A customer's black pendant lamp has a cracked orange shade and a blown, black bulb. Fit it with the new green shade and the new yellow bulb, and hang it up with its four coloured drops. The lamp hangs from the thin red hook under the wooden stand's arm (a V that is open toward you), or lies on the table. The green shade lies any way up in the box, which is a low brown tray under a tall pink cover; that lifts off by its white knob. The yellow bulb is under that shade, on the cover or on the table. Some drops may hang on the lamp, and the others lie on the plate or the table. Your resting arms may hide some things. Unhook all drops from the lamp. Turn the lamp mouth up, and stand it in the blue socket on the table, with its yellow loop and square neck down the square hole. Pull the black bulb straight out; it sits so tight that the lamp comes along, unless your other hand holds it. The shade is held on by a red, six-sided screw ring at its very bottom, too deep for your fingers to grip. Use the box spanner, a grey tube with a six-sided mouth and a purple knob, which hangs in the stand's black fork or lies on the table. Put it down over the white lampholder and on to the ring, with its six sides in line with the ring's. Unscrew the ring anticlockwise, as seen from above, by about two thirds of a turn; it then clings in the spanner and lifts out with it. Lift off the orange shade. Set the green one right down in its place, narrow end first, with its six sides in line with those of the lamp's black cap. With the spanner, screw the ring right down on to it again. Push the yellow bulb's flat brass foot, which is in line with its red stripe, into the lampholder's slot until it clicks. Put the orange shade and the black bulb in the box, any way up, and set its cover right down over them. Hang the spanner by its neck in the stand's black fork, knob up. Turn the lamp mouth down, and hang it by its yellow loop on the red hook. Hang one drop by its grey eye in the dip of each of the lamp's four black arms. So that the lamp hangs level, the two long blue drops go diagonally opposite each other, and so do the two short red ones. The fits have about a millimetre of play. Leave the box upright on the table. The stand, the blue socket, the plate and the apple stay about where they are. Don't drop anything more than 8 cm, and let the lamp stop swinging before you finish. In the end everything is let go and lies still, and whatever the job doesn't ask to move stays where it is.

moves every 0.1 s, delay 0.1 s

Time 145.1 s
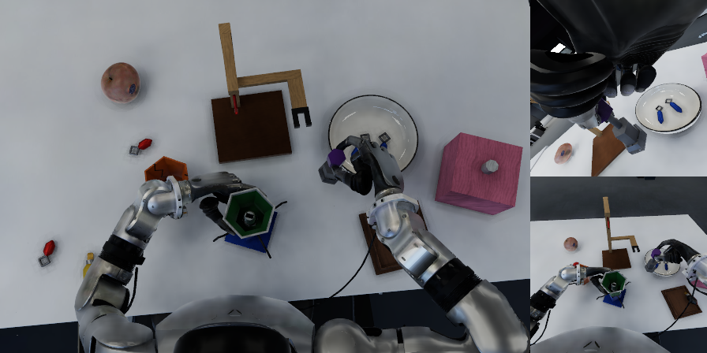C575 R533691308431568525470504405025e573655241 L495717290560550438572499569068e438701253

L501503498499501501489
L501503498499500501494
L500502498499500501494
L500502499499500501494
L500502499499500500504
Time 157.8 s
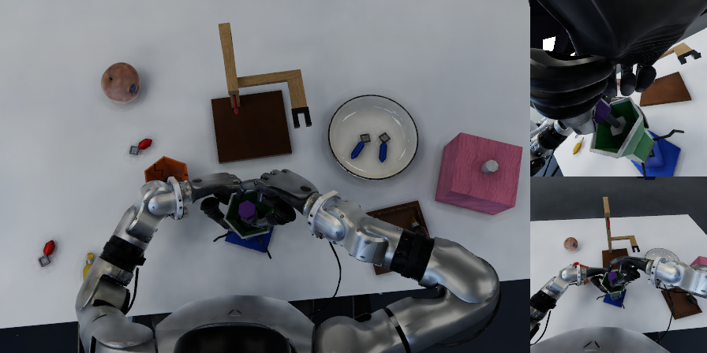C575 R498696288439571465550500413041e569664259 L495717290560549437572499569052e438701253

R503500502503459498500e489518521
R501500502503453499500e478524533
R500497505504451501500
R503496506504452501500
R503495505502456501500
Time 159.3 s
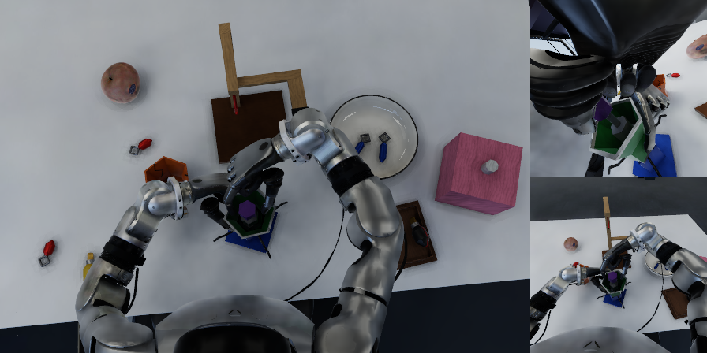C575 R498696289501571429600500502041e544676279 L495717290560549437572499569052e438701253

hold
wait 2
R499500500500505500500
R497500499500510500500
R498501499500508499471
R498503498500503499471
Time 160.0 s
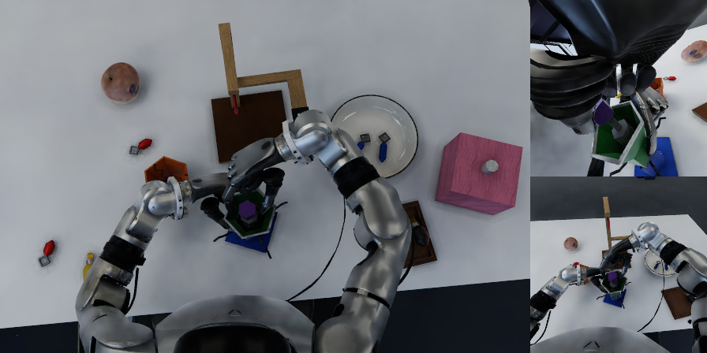C575 R497695289496571430600501496035e546675279 L495717290560549437572499569052e438701253

R499503499500501499489
R500503500500501499494
R500502500499501499494
R500502500499501499494
R501504500500508500504
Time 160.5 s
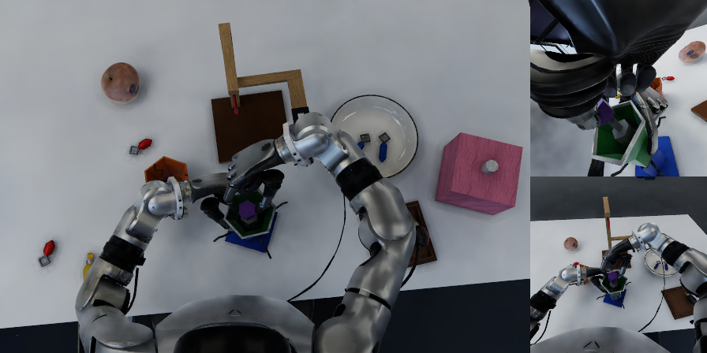C575 R497695289495571430600501494025e548674278 L495717290560550437572499569052e438701253

R501506500501516500500
R501506499501522499500
R501506500500526498500
R501506499499529498500
R502506499499530498500
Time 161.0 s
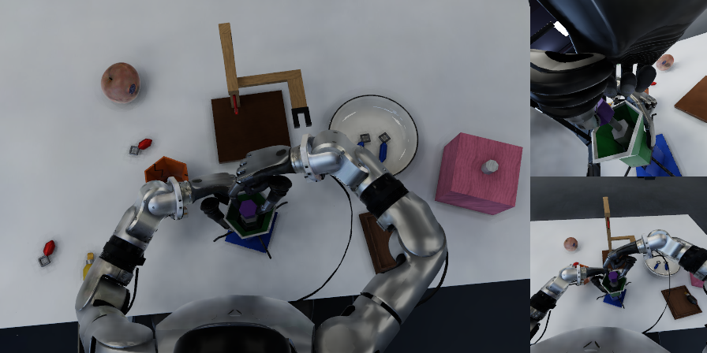C575 R498695289474571435594503465025e558671271 L495717290560550437572499569052e438701253

R502506498499531498500
R502506498499532498500
R502506498498531498500
R502506498498530498500
R501505499497527499500
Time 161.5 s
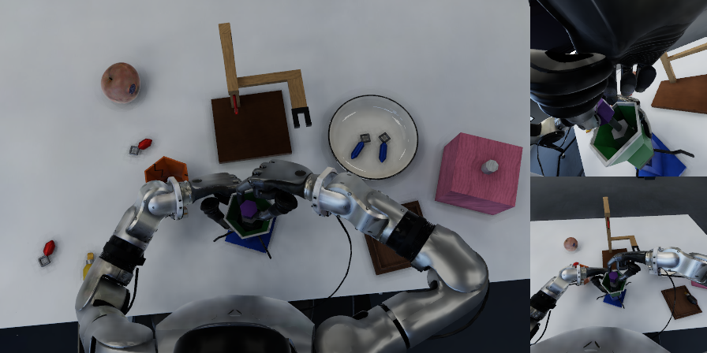C575 R498695289449572452571504430025e568667261 L495717290560550437572499569052e438701253

R500505500497525499500
R501505500497516499500
R502505500498508499500
R502504500498503499524
R502504501498502499524
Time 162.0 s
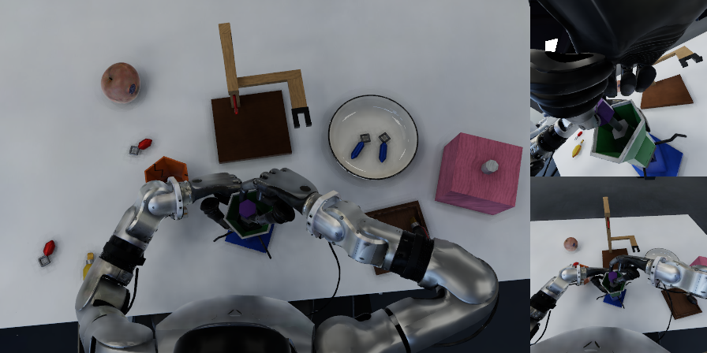C575 R497695289437571469547502412027e570665257 L495717290560550437572499569052e438701253

R502504500498501500513e501506499
R500502499e501506499
hold
R500498502
hold
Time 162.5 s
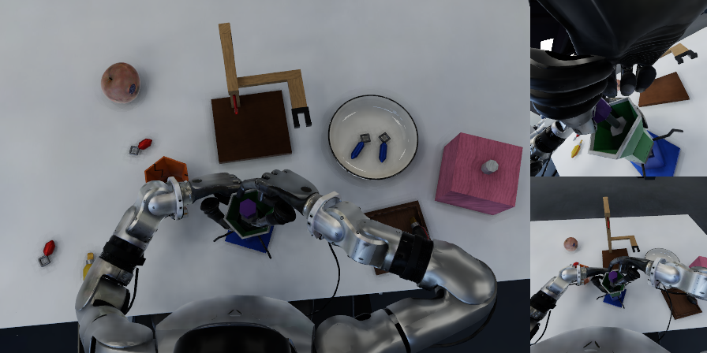C575 R498696289437570468546500411041e570666258 L495717290560550437572499569052e438701253

R503500500501486498500
R505501499501472497500
R504501501502460498500
R502501501502453499500
R501500503502451500500
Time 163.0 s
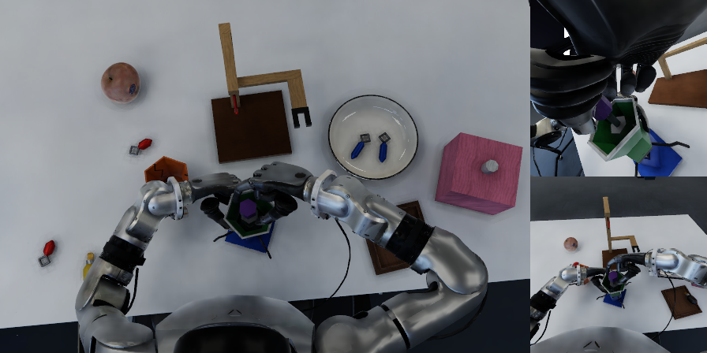C575 R498696288454572448574500433041e566669262 L495717290560550437572499569052e438701253

R503499504502452500500
R504497504500457500500
R504494503498462502500
R504494503498478503500
R504494504500493503500
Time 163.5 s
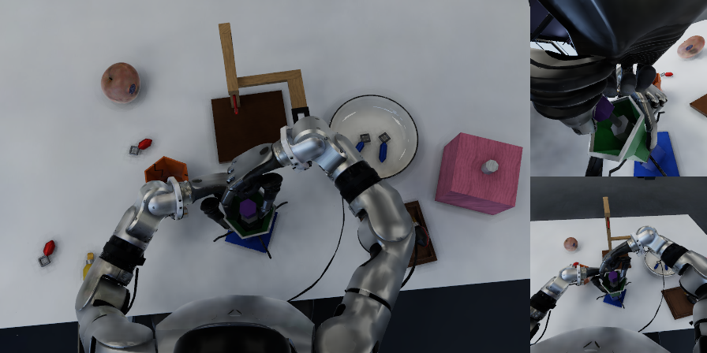C575 R497697288499571429600498497041e547676278 L495717290560550437572499569052e438701253

R503495503
R500495500
R499495500
R499495500
R499496500
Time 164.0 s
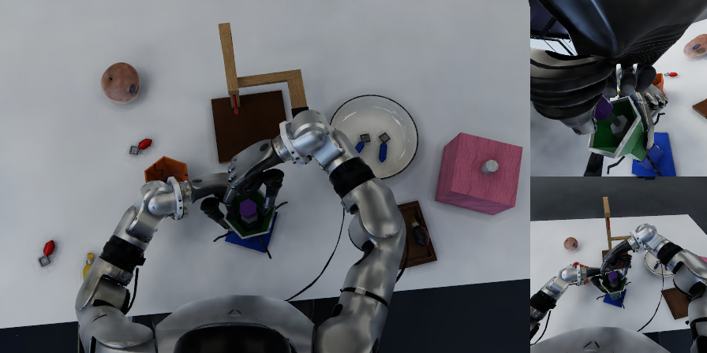C575 R498696289501571430600499500042e544676279 L495717290560550437572499569052e438701253

R500498500
hold
hold
hold
R499500501500503500500
R498499502500507500500
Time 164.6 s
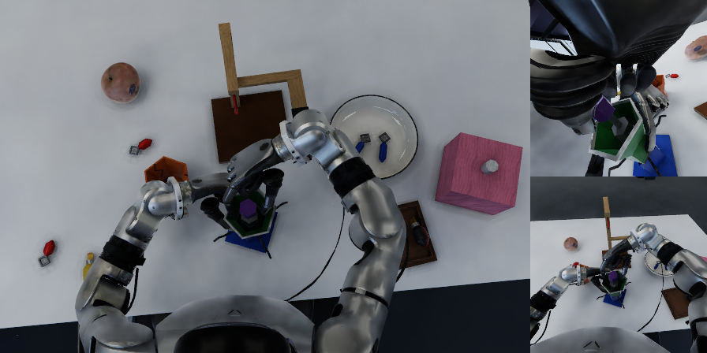C575 R498696289500571429600501500042e544676279 L495717290560550437572499569052e438701253

R498501502500506500471
R499503500500502499471
R499503499499500499489
R499503499499500499494
R499503499499500499494
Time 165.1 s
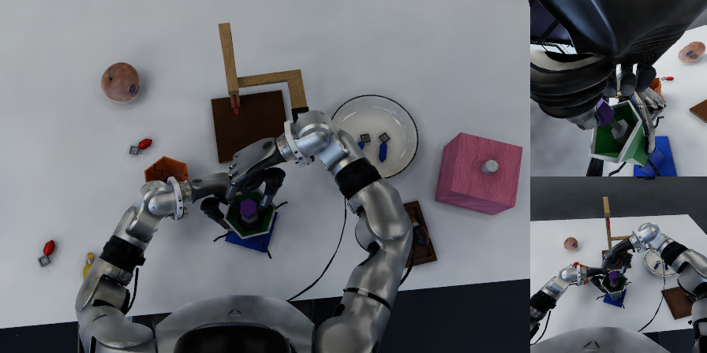C575 R498695289495571430600501495025e547675278 L495717290560550437572499569052e438701253

R499503499500500499494
R500505499500508499504
R501507500501515499500
R501506499500523499500
R501506499500526498500
R500506498499529498500
R500506498499531498500
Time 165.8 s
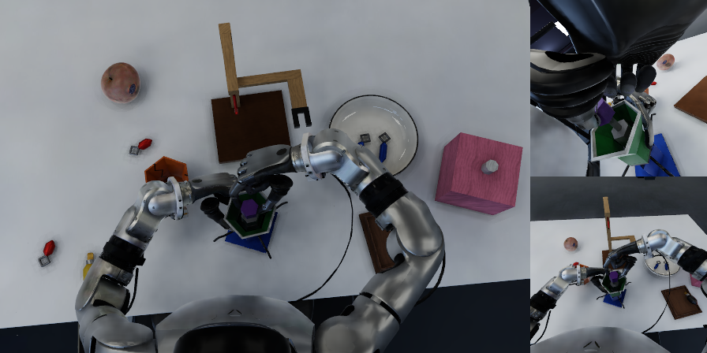C575 R498695289475571435594503467025e558672272 L495717290560550437572499569052e438701253

R501506498499532498500
R501506497499532498500
R501507498499531498500
R501507498498530499500
R500506499497527500500
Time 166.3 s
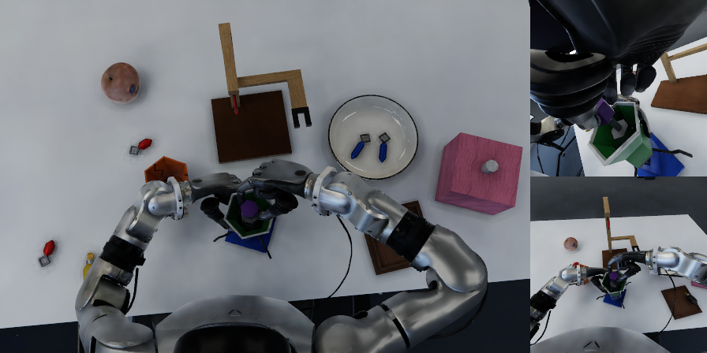C575 R498695289448572454569503427025e568667260 L495717290560550437572499569052e438701253

R499505500497525500500
R500505500497516500500
R502505501498509499500
R502505501498503499525
R502505501498502499525
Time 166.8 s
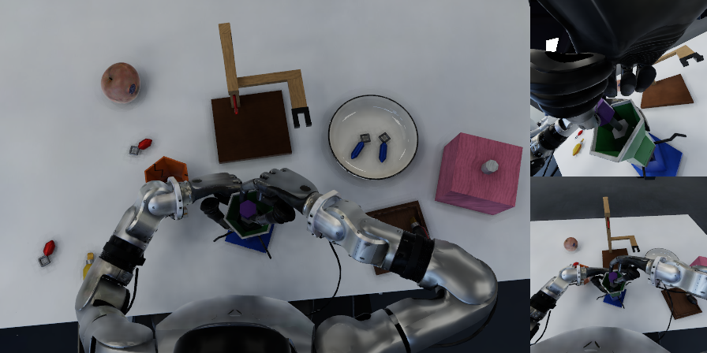C575 R498696288438571468548502412028e570665257 L495717290560550437573499569052e438701253

R502504500499501500512
R501502500
hold
hold
R503500500501486498500
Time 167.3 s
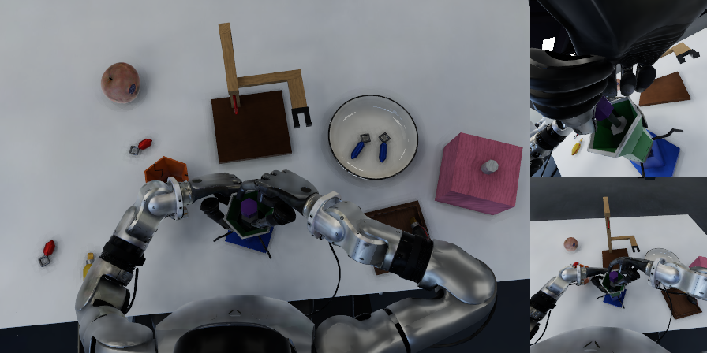C575 R498697288437571467547501412041e570666258 L495717290560550437572499569052e438701253

R505500499501472497500
R504500502503459498500
R501500502503453499500e477523532
R501499503503451499500e465525540
R502498505503452500500
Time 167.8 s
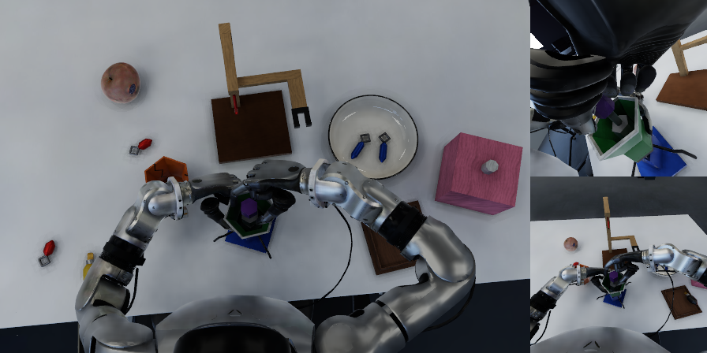C575 R497697288463571440584500447041e563671266 L495717290560550437572499569052e438701253

R504496505502456500500
R503493504499461502500
R505493503499478502500
R504495503500492502500
R504496502
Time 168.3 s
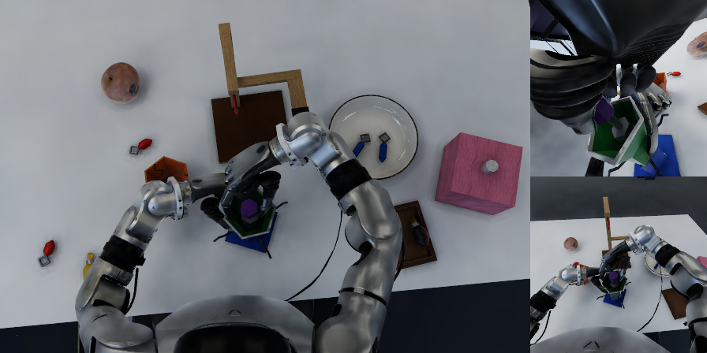C575 R497697288501570429600500501041e543678279 L495717290560550437572499569052e438701253

R500495501
R499495500
R499495500
R499496500
R499498500
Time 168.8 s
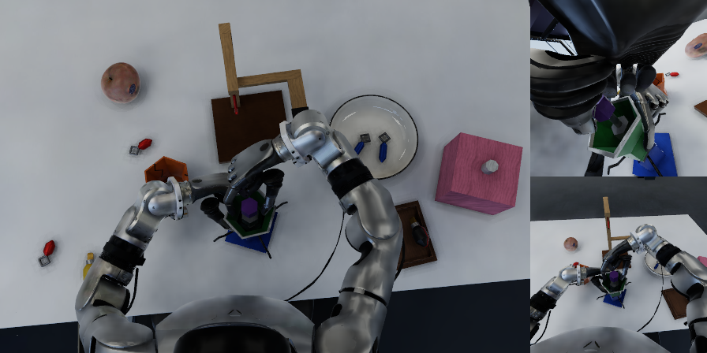C575 R498697289501570429600500501041e544678279 L495717290560550437572499569052e438701253

hold
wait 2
R500499502500503500500
R500499504500506500500
R500500504500505500471
R501502502501503499471
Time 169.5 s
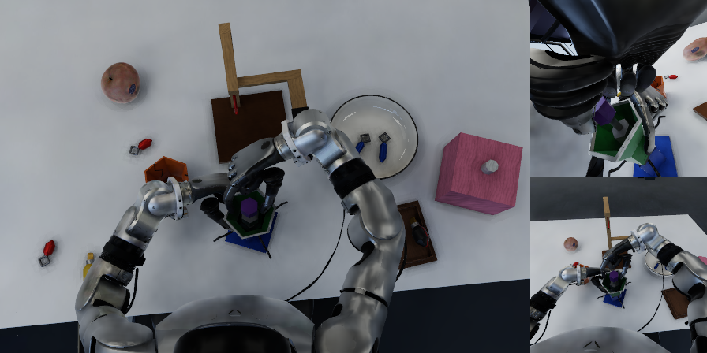C575 R498696289497570429600501498035e544677279 L495717290560550437572499569052e438701253

R501502501500501499490
R501502501500501499494
R501502501500501499494
R500502500500501499494
R501504500500509499504
R501506500501516499500
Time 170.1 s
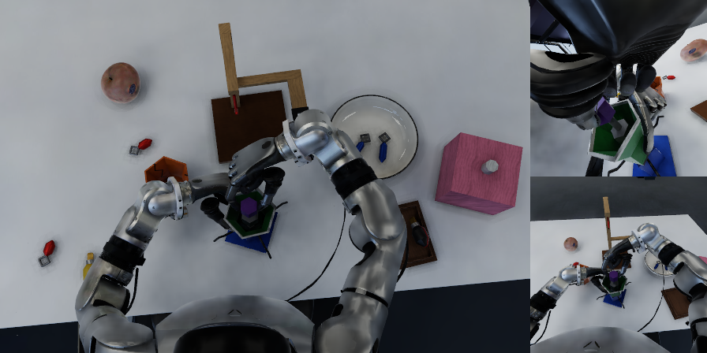C575 R498696290497571429600501497025e545677279 L495717290560550437572499569052e438701253

R501505499501523499500
R500505498501526498500
R499505497500529498500
R500505497499530498500
R500505497499531498500
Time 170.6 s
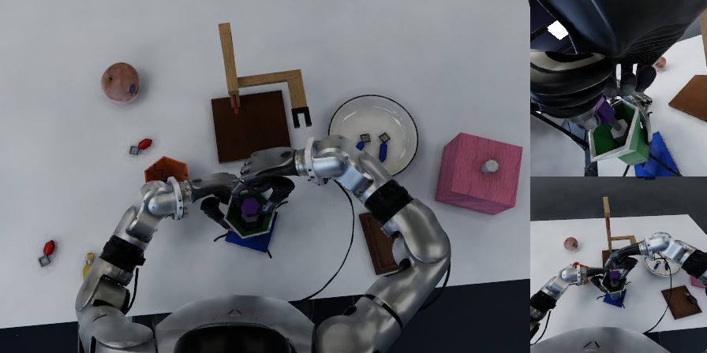C575 R498696289469571437591502459025e560673269 L495717290560550438572499569052e438701253

R500505496499531499500
R500506496499530499500
R500506497498529499500
R499505498497527499500
R498504499497525500500
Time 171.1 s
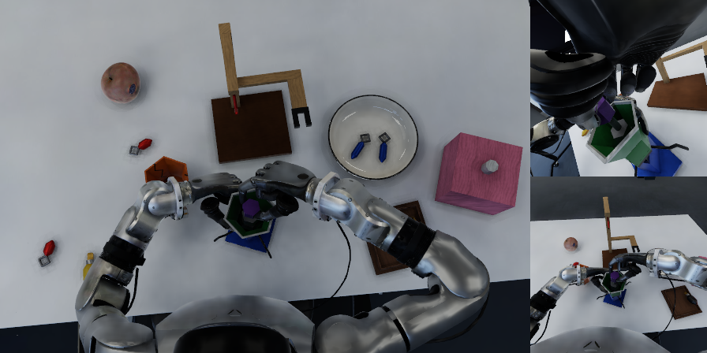C575 R498696289445572458563503423025e569668259 L495717290560550438572499569052e438701253

R499504499498516500500
R500504500498508500500
R501504500499503500525
R501504500499502500525
R501504499499501500512
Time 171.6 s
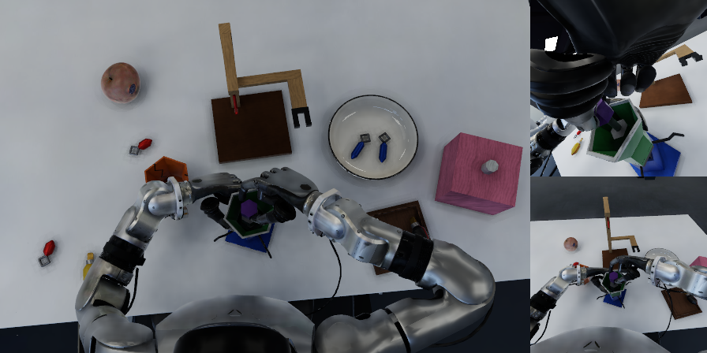C575 R498696289438571467548502412035e570667257 L495717290560550438572499569052e438701253

R500503499
hold
hold
R503501499500486499500
R505501498501472497500
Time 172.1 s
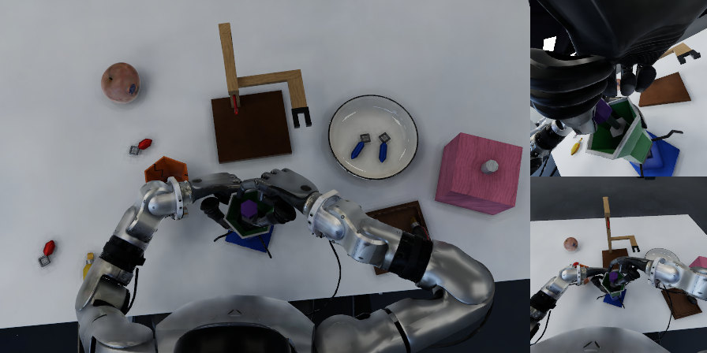C575 R498697288439571465550500413041e569668258 L495717290560550438572499569052e438701253

R504500502503459498500
R502500503503453498500
R501499504503450499500
R504500505503451499500e452520541
R505498505501457500500e447516535
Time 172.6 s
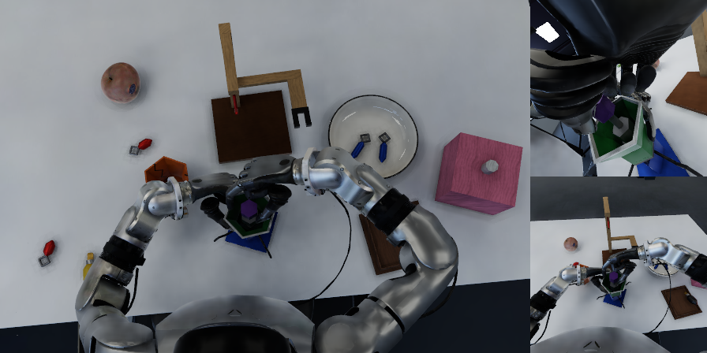C575 R497698288474572435593499463041e560674269 L495717290560550438572499569052e438701253

R505493505499462502500
R506492505500479502500
R505494505501493502500
R505496504
R501495502
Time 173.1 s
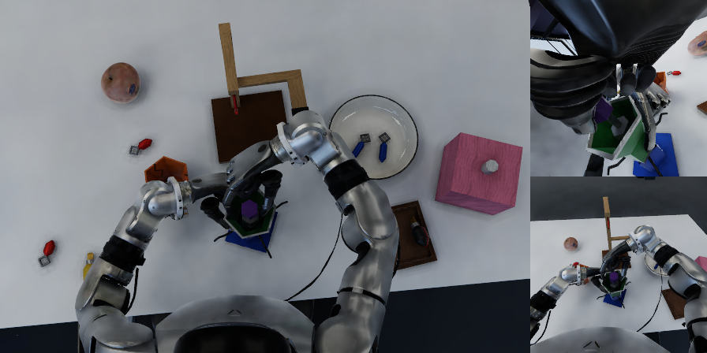C575 R498698288502570429600500503041e542679279 L495717290560550438572499569052e438701253

R500495502
R500495501
R500497501
R500498500
hold
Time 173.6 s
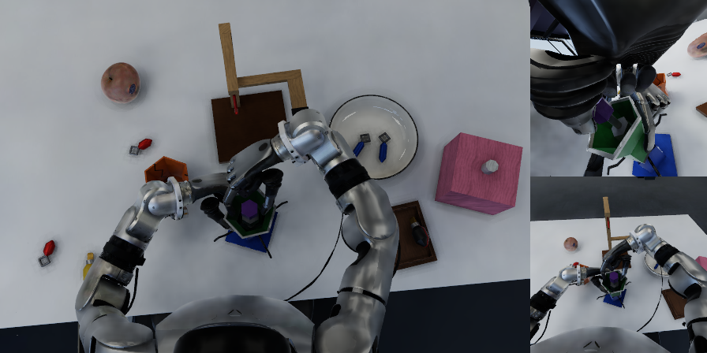C575 R498697289502570429600500503041e543678279 L495717290560550438572499569052e438701253

hold
hold
hold
R500499501500502500500
R500500501500504500500
R500500501500503500471
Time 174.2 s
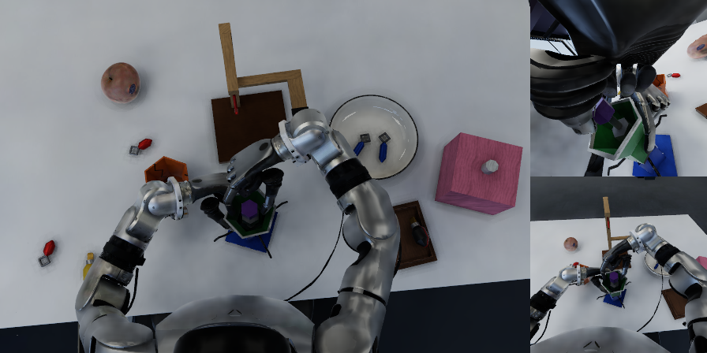C575 R498696289500571429600501501041e543678279 L495717290560550438572499569052e438701253

R500502500500501499471
R500503499500500499490
R500503499500500499494
R500503499500500499494
R501503500499500499494
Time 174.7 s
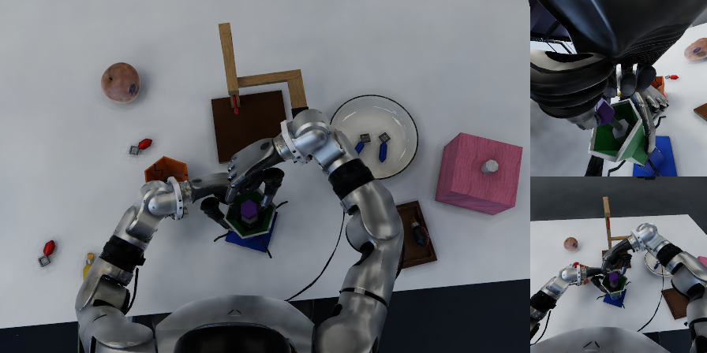C575 R498696289499571430600502500025e544678279 L495717290560550438572499569052e438701253

R501504500500507499504
R501506500500513499500
R500506499501518499500
R500505499500521498500
R499505498499523498500
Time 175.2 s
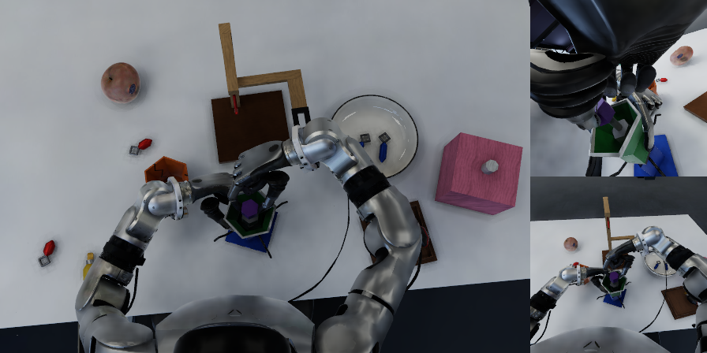C575 R498696289486571431599503483025e551677275 L495717290560550438572499569052e438701253

R499505499499524498500
R499505499499522499500
R499504499499520499500
R499504499498513499500
R498504500498506499500
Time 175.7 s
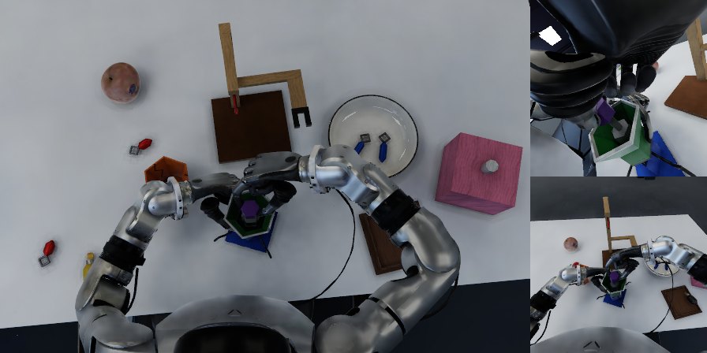C575 R498696289465571439588503453025e562674267 L495717290560550438572499569052e438701253

R499504500
R499504500
R499504500
R499504500
R499504500
R500504500
R500504500
R500504500
R499504500
R499504500
R500504500
R500497500499497499500
R500489500499493499500
R500482500499494499500
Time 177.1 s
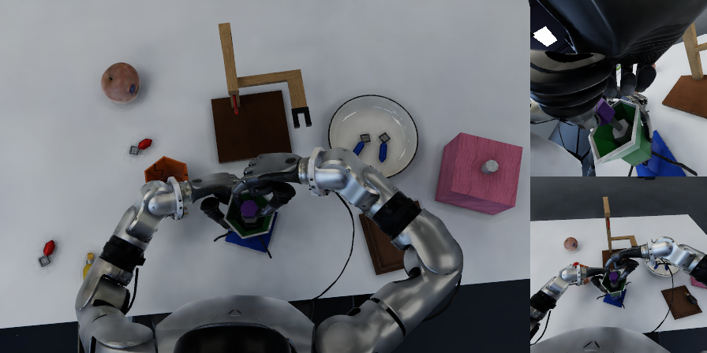C575 R498696289466572439588501452025e563673267 L495717290560550437572499569052e438701253

R501476500
R501474500
R501474500
R500473500
R499473500
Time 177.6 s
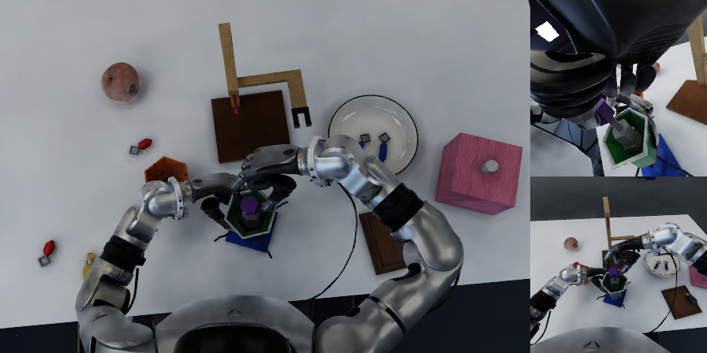C575 R498688289470572437590499456025e562670269 L495717290560550437572499569052e438701253

R499472499500502502500
R500472499500503502500
R505471504500506501500
R510470509500508501500
R518472519502514500500
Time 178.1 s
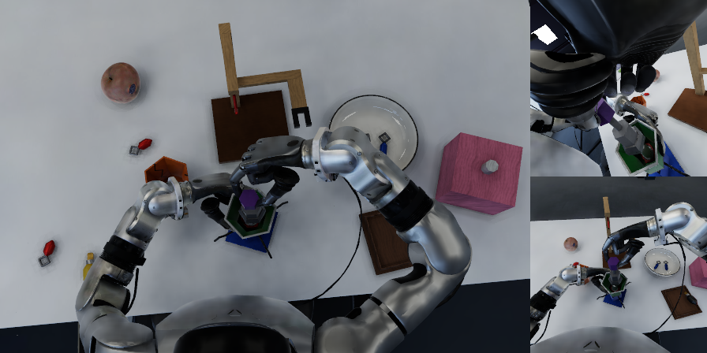C575 R499676289467572439588499452025e563664268 L495717290560550437572499569053e438701253

R524475528503519498500
R527489535505525497500
R528502539507528496500
R528522539506533498500
R527537537504536501500
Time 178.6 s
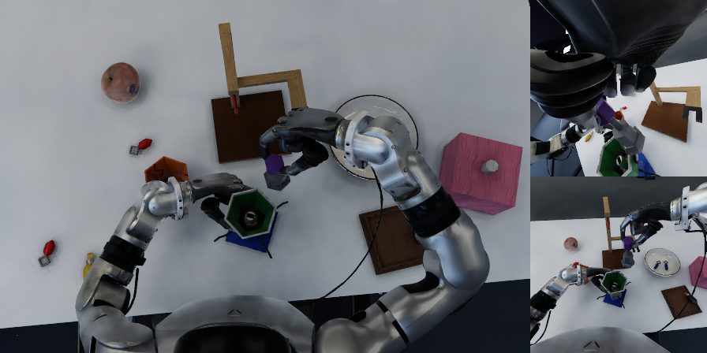C575 R509672303452577457567500425025e566660263 L495717290560550437572499569053e438701253

R525547530502537504500
R521549526501536506500
R519546523501531506500e505522491
R518542522500527505500e502523496
R516529523502522503500
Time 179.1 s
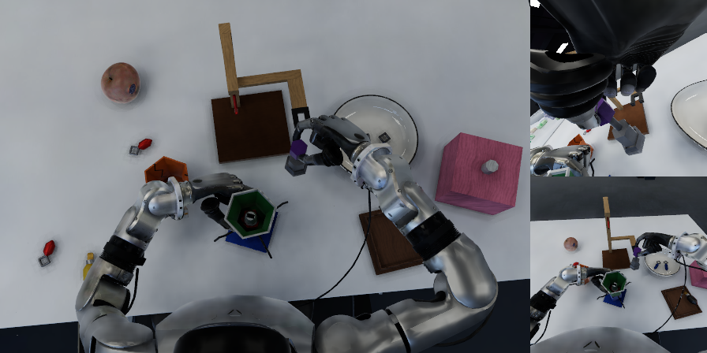C575 R519696314433572486519499402025e570667257 L495717290560550437572499569053e438701253

R514520524504518501500
R510513523503513500500
R507508522502510499500
R504502514501506499500
R504498508502503499500
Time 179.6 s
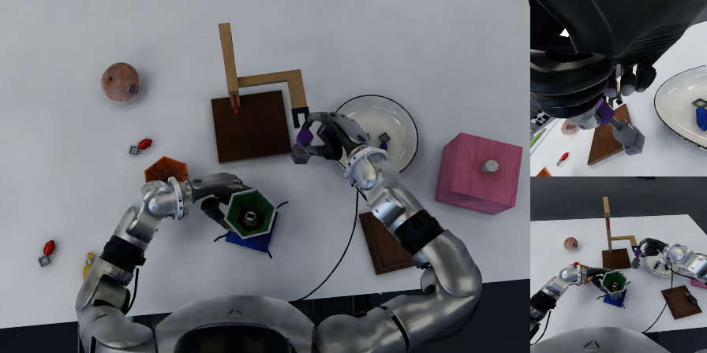C575 R522705323430571502498500400025e568673259 L495717290560550437572499569053e438701253

R503497504
R502496503
R501496503
R500496502
R501496502
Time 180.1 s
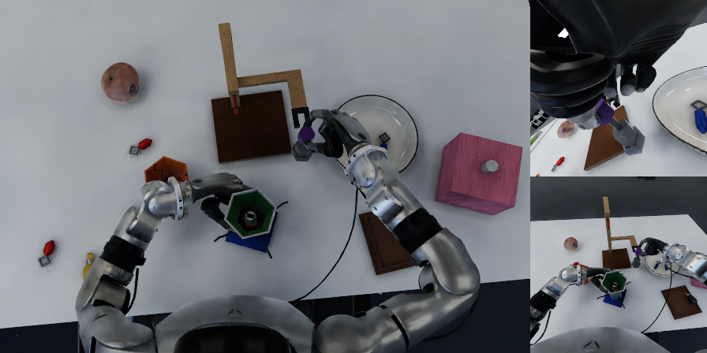C575 R523705324430572503496500400025e568674260 L495717290560550437572499569053e438701253

R500496502
R500498501
hold
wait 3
R499500506 L498500500
R499500512 L496500499
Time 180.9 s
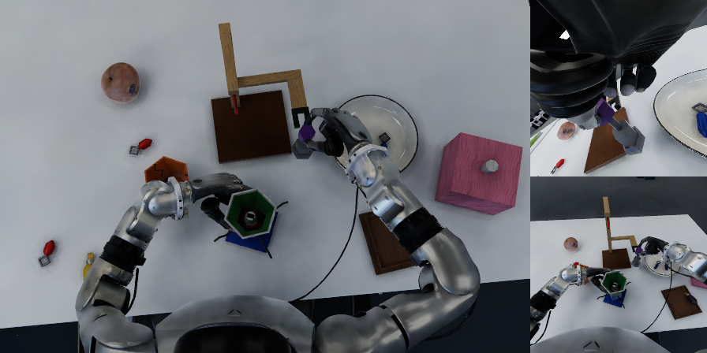C575 R523704325430571504496502400025e568674260 L495717290560550437572499569053e438701253

R499500516 L494500499
R499501516 L492500499
R499502515 L491500499
R500502515498500498500 L491500500
R499503515 L493500500
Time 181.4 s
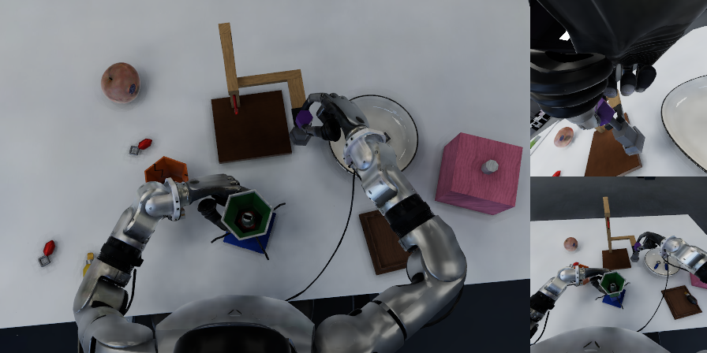C575 R522703332430571505495502400025e564675265 L493717289560549437573499568053e437701253

R499505516 L494500501
R501511509 L496500501
R501515502 L496500501
R501512499 L496500501
R500507499 L497500501
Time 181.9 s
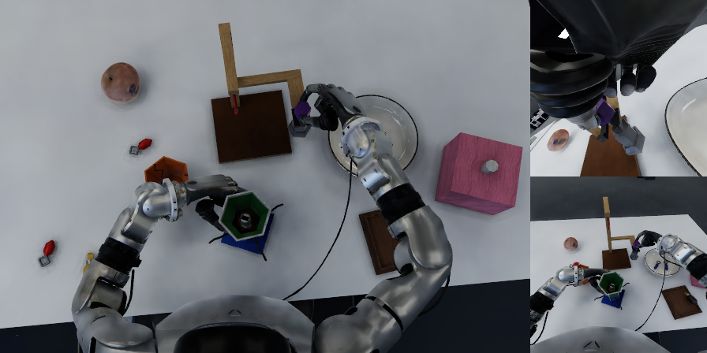C575 R521706336431572504496501400025e561677269 L493717289560549437573499568053e437701252

R499504499500500500520 L498500501
R499503499500500500520 L498500501
R499503499499500500510 L498500501
R499503498 L498500501
R499503498 L498500501
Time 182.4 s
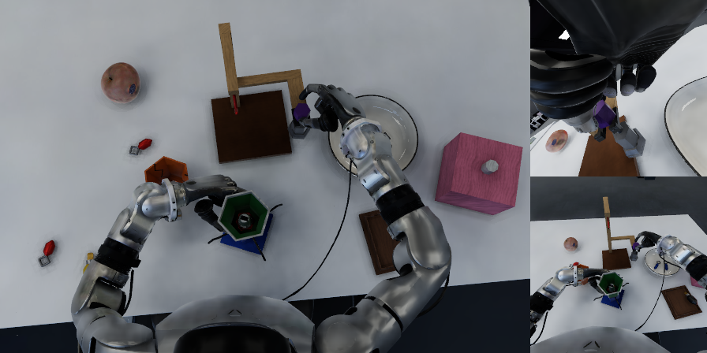C575 R521707336431572505495502400036e560677268 L492717289560549437573499568053e436701252

R499502498 L498500501
hold
hold
hold
hold
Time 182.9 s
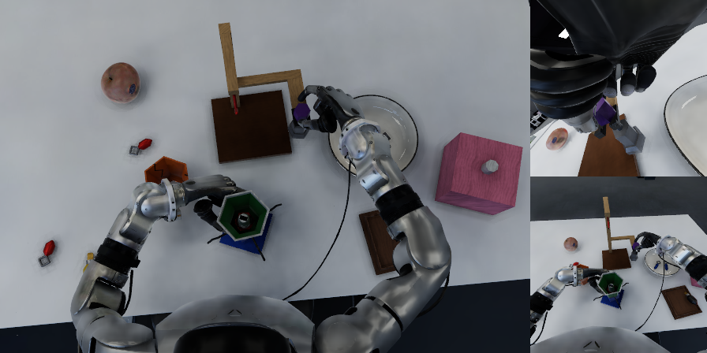C575 R521707336431572504496501400036e561677268 L492717289560549437573499568053e436700252

R507494500 L499500501500500501523
R514487500 L499500501500500501523
R518481500500500502500 L501497501501500499512
R518476500500499504500 L506492502503500496500
R509475493496499509500 L500488508502500496500
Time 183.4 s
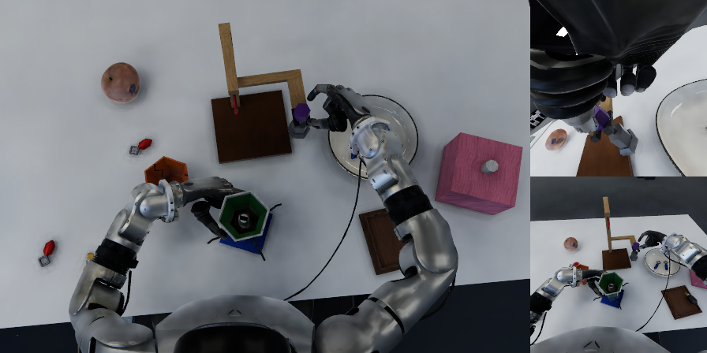C575 R526705335431572503496499400037e563675267 L490719289558550436572504569068e436700252

R502475485494500513500 L493485513502501497500
R486474472488500522500 L487484518
R475474463483499528500 L484485521
R464471454479495532500 L481485517499493499500
R459468450479491533500 L477485511498487498500
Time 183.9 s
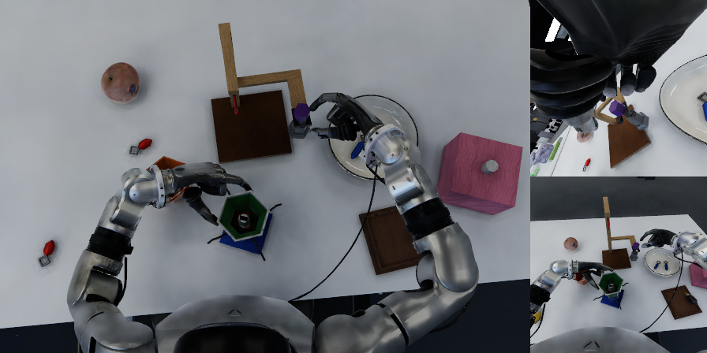C575 R525696327417555494497485401037e567672262 L487714294559550436573501568068e435698256

R460471451482490528500 L468485501498479497500
R462475455485490523500 L462482495499474496500
R472482467490493515500 L456484488499467498494
R480487476493496510500 L454485486499463499494
R491493489497499505500 L451489483500457501492
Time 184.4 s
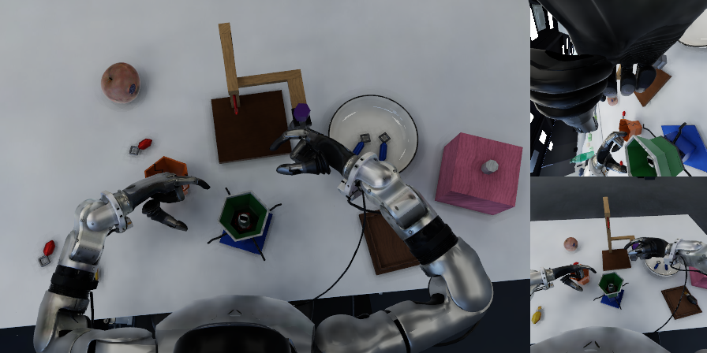C575 R509685306405515472521461410037e571671256 L469711291580545461541507591067e426695237

R497496496e500505498 L449492482501452502493
L449498481502447505492
L450502482502445507494
R500498501 L453509481501444508492
L455515480500444508494
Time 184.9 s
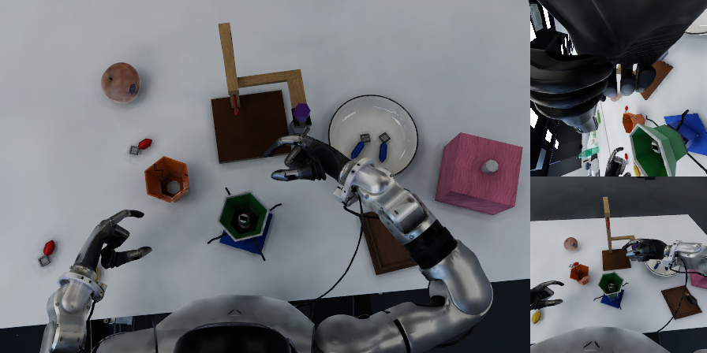C575 R507684304405511471523459412037e571672255 L447713279584546528463512592052e431688205

L459522477498444508491
L463527473495445508494
L468528471493450508500e544511492
L472528470492455507500e539512501
L477525472492464507500
